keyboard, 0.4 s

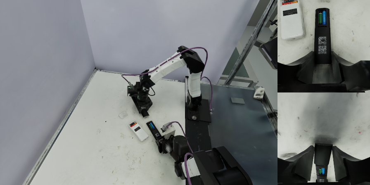R 33 800 602, -9 98 20, 90 -1 44, 40. L 126 808 403, -40 40 83, 90 -1 44, 40. Camera 826, 1 73 68, 100 -1 0

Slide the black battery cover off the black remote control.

R> d1 r1 x13 L> d1 x20
